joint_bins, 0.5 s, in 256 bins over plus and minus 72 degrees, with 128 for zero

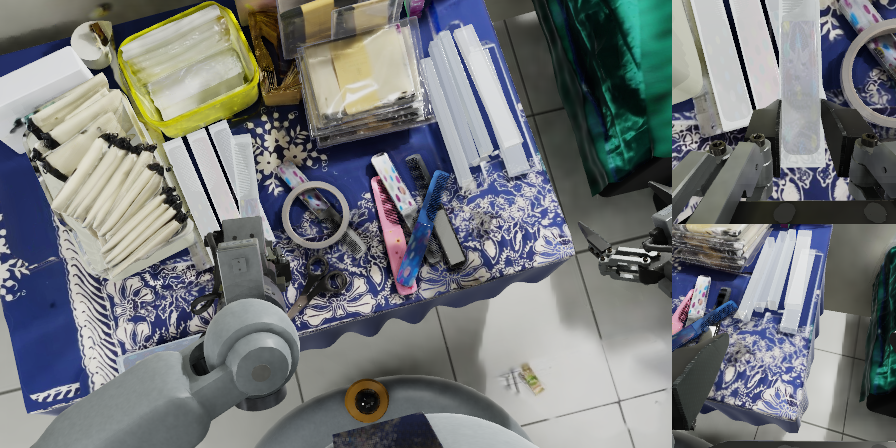R joints -121 70 71 135 26 -30 -33, 290 -333 190, 76 23 -61, 27 -96 -2, 98. L joints 37 -47 39 -124 -90 23 -78, 368 97 62, 52 -5 -85, -10 -100 0, 27. Camera 157 37 1153, 19 -5 -98, -24 -97 0

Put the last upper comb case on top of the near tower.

128 128 128 128 128 128 128 255 127 165 136 117 152 139 183 0
